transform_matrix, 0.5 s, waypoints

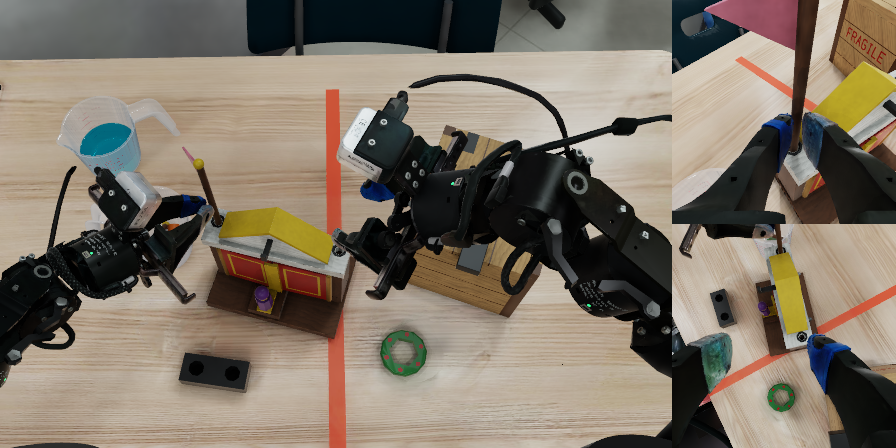R 279 -15 292, 30 63 -72, 89 -46 -4, 47. L 345 143 176, 64 -70 -32, -74 -67 0, 7. Camera 1 2 865, 43 0 -90, 0 -100 0
right matrix: 0.357 0.886 0.296 0.279 0.626 -0.463 0.628 -0.015 0.693 -0.039 -0.720 0.292; gripper: 0.047
left matrix: 0.212 -0.740 0.638 0.345 -0.239 -0.672 -0.700 0.143 0.948 -0.004 -0.319 0.176; gripper: 0.007

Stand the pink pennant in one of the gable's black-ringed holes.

right matrix: 0.358 0.885 0.297 0.279 0.626 -0.463 0.627 -0.015 0.693 -0.038 -0.720 0.292; gripper: 0.048
left matrix: 0.219 -0.740 0.636 0.345 -0.240 -0.672 -0.700 0.143 0.946 0.001 -0.325 0.163; gripper: 0.000
